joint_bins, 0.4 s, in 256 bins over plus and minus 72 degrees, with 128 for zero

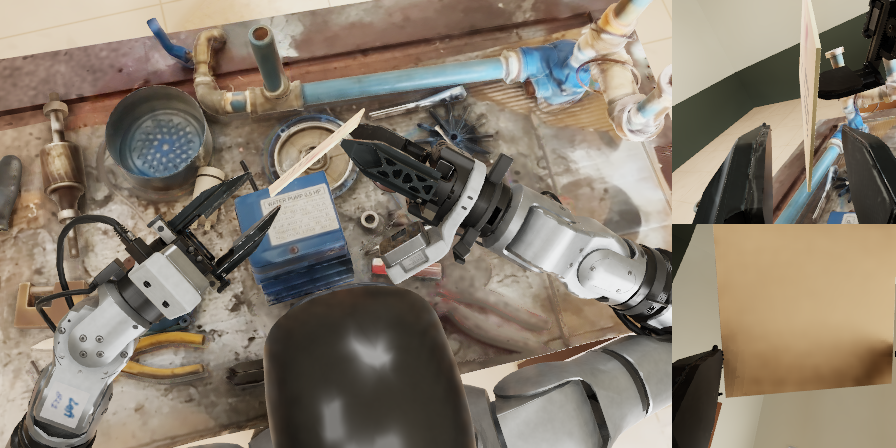R joints -29 -72 -2 -52 -31 2 12, 245 -33 284, 58 79 23, -56 17 81, 78. L joints -19 61 27 -51 -67 28 -22, 223 56 256, 46 -87 20, -76 -50 -42, 31. Camera 8 33 768, 33 -7 -94, -21 -98 0

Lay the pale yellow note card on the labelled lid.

128 128 128 128 128 128 128 211 123 132 120 129 128 126 133 0
